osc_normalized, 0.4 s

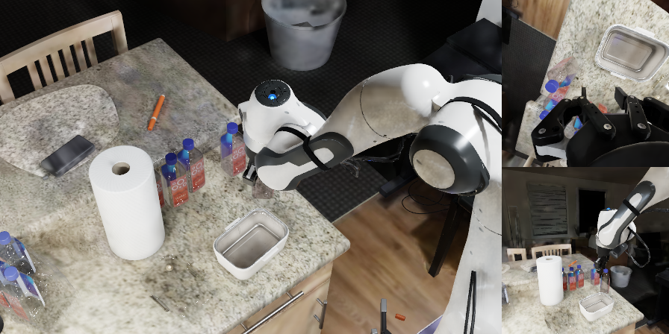R 586 53 225, 25 -9 -96, -41 89 -19, 52. Camera -168 702 1365, 51 -43 -75, -64 -77 0

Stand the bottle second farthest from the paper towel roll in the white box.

[0.244, -0.436, -0.051, 0.155, 0.079, -0.146, -0.18]
